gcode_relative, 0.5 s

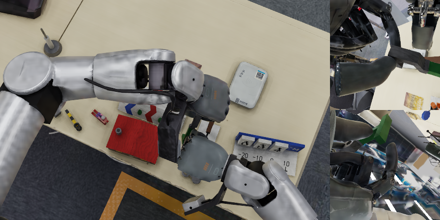R 342 45 220, 59 36 -73, -48 87 4, 23, tips -45 150 34, -12 173 84, -19 121 31, -40 123 35, -59 115 34. L 407 52 272, 12 29 -95, -26 93 25, 13, tips 45 -121 81, 40 -143 117, 16 -111 61, -1 -116 67, -23 -112 66. Camera 140 -5 1228, 25 13 -96, 47 -88 0

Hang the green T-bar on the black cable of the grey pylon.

T1 G91 G1 X-16.5 Y-9.2 Z20.1 A0.0 B0.0 C0.0 S25.9
T2 G91 G1 X0.0 Y0.0 Z0.0 A0.0 B0.0 C0.0 S0.3
